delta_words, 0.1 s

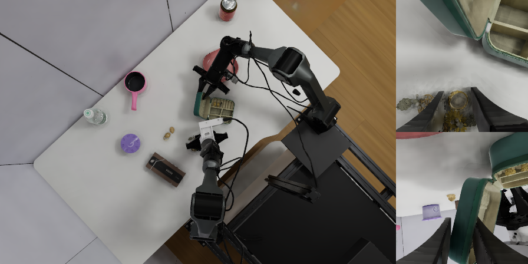R 24 1361 230, -45 54 -71, 77 -17 -62, 23. L 34 1423 76, -9 94 34, 97 0 26, 30. Camera 1436, 0 100 6, 100 0 0

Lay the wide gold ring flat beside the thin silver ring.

R close 2 L right 0 tipaway 0 close 1
